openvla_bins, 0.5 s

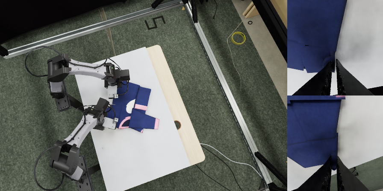R -247 165 1191, -4 30 95, -19 93 -30, 12. L -180 -57 1248, -3 25 97, -100 3 -4, 11. Camera 1218, 0 -24 -97

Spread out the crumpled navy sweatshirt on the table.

168 153 121 128 110 56 0 102 150 121 129 110 57 0
